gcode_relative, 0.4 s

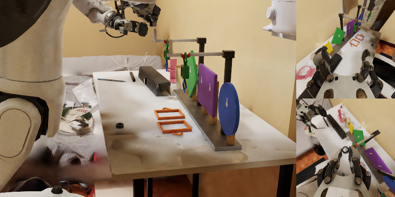R 359 159 341, 40 73 -56, 87 -49 -2, 21. L 323 399 273, 61 -76 -23, -78 -63 2, 99. Camera 215 -1115 445, 10 95 -29, 99 -10 0

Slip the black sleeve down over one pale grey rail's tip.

T1 G91 G1 X7.9 Y8.5 Z-0.4 A-1.5 B0.0 C-0.3 S0.2
T2 G91 G1 X0.0 Y0.0 Z0.0 A0.0 B0.0 C0.0 S100.2
